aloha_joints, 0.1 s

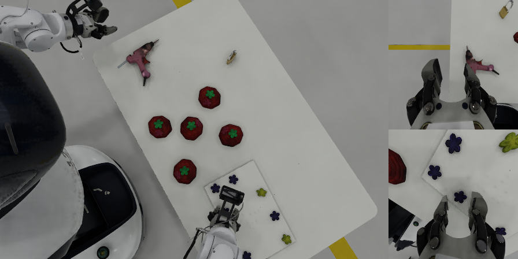R joints -63 -26 47 -104 -37 -2 45, 363 -279 36, 34 26 -91, 60 -80 0, 45. L joints 127 -30 -104 -117 29 15 -6, 356 434 152, 82 2 -58, 2 -100 0, 55. Camera 306 -177 1107, 10 17 -98, 86 -52 0
[2.209, -0.528, -1.819, -2.037, 0.512, 0.256, -0.112, 0.45, -1.107, -0.453, 0.824, -1.822, -0.647, -0.031, 0.790, 0.37]

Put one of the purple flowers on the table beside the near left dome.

[2.209, -0.528, -1.819, -2.037, 0.512, 0.256, -0.112, 0.46, -1.124, -0.460, 0.847, -1.805, -0.656, -0.048, 0.790, 0.37]
